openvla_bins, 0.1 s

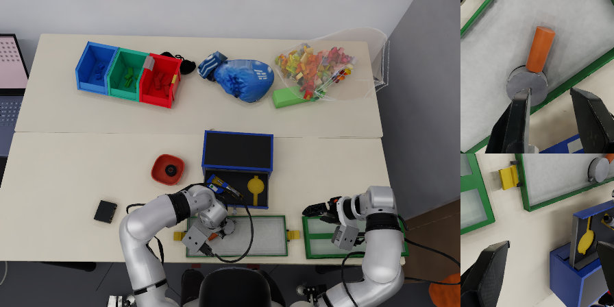R 216 159 885, -59 28 76, -80 -30 -52, 63. L -43 196 941, -1 38 93, -75 -61 24, 28. Camera 1018, 2 -37 -93

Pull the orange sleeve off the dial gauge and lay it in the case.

128 128 128 128 128 128 201 128 130 129 128 131 136 85
